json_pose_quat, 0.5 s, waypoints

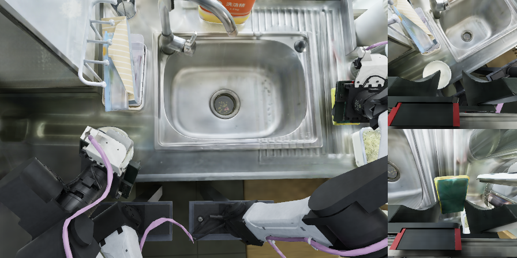R 284 -442 47, 39 -18 -90, -1 -98 20, 61. L 157 122 156, 68 -39 -62, -50 -87 0, 59. Camera 141 0 698, 13 -5 -99, 0 -100 5
{"right": {"position": [0.284, -0.442, 0.047], "rotation": [0.098, 0.975, 0.015, 0.201], "gripper": 0.061}, "left": {"position": [0.157, 0.122, 0.156], "rotation": [0.112, 0.870, -0.230, 0.422], "gripper": 0.059}}

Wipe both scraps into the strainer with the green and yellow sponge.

{"right": {"position": [0.285, -0.444, 0.051], "rotation": [0.102, 0.973, 0.016, 0.206], "gripper": 0.048}, "left": {"gripper": 0.060}}
